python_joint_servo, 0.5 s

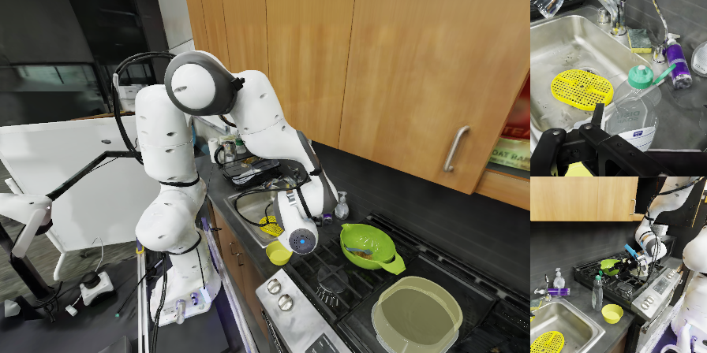R joints -32 7 12 -155 96 124 19, 441 25 199, 53 70 -48, 80 -60 1, 88. Camera 3 -529 763, 40 79 -46, 88 -47 -5
arm.servo_j([-0.565, 0.121, 0.203, -2.705, 1.680, 2.161, 0.326])
arm.gripper.move(0.088)

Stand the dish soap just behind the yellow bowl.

arm.servo_j([-0.578, 0.089, 0.204, -2.728, 1.675, 2.141, 0.340])
